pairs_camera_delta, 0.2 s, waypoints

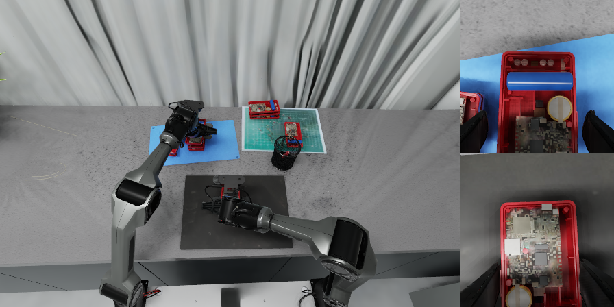R 1 164 856, 0 10 100, 100 2 0, 60. L -129 -82 979, 1 2 100, 100 8 -1, 80. Camera 821, 2 -56 -83

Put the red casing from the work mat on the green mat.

R: position x=+24 y=-26 z=-23 rotation rx=+1.0 ry=+3.3 rz=-0.6 grip=-12 | L: position x=+1 y=+0 z=-3 rotation rx=+0.3 ry=+0.1 rz=+0.0 grip=-1
